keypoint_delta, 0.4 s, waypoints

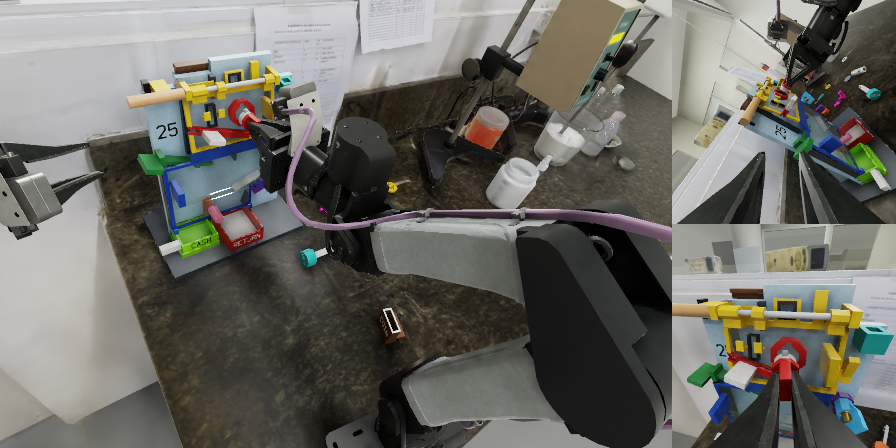R -45 332 455, -72 2 69, 69 0 72, 9. L -226 331 337, 72 2 69, 37 83 -41, 28. Camera 597, 15 74 66, 98 -20 0

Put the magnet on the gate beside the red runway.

R494499506505499505493499492 L500500500499497501502504498
